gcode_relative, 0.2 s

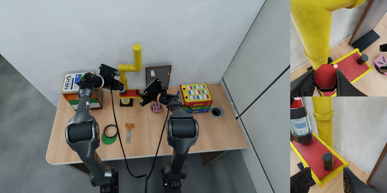R 425 -42 141, 63 62 -47, 71 -71 0, 42. L 455 88 195, 46 -49 -74, -60 -79 14, 28. Camera -118 -34 916, 55 -2 -83, -7 -100 -2

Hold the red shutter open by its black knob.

T1 G91 G1 X-0.5 Y0.3 Z0.3 A0.0 B0.0 C0.0 S41.5
T2 G91 G1 X3.8 Y2.9 Z0.1 A-2.7 B1.7 C1.4 S0.0
